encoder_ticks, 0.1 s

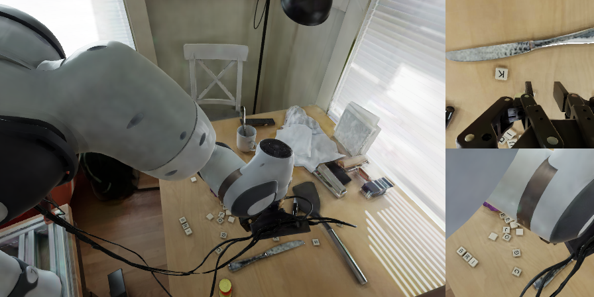R joints -27 37 14 -113 -22 148 -65, 595 -128 58, 1 -4 -100, -94 35 -2, 33. Camera 325 -344 723, 37 61 -70, 86 -51 1
1746,2465,2212,762,1797,3732,1309,33

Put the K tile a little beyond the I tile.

1738,2545,2218,876,1827,3690,1293,33
